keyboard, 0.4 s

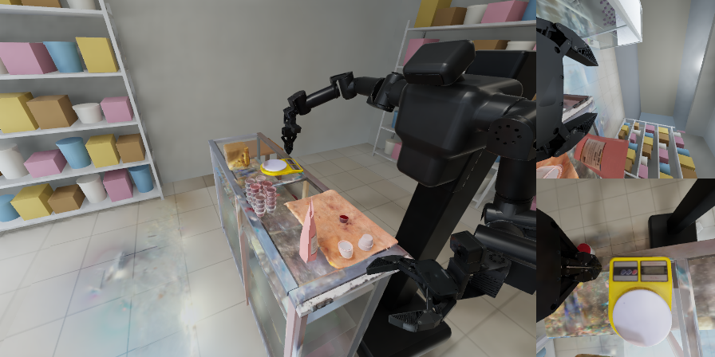R 129 566 1275, 0 100 0, -96 0 -27, 0. L 229 474 284, -96 27 -3, -3 -1 100, 103. Camera 618, 0 51 86, 100 0 0

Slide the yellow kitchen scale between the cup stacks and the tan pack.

R> a1 f6 s1 x1
